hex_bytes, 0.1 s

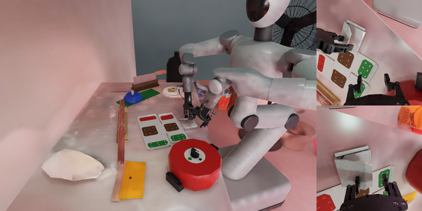R 162 577 866, 2 91 -42, 25 -41 -88, 48. L 187 517 734, -17 92 36, 63 38 -67, 49. Camera 646, 0 51 86, 100 1 0

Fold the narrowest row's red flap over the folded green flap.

80881085B80080080052E7E48277ED804800721513
